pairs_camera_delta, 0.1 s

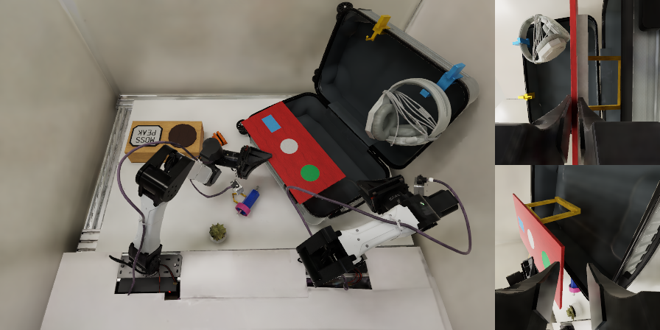R 354 67 824, -15 -48 87, 41 77 49, 33. L 69 -25 918, 96 20 -18, 7 46 89, 6. Camera 950, 2 -52 -86

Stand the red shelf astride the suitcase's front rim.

R: position x=+0 y=+0 z=+0 rotation rx=+0.0 ry=+0.1 rz=-0.1 grip=+1 | L: position x=-4 y=+14 z=+26 rotation rx=-2.3 ry=-1.2 rz=+0.6 grip=-6
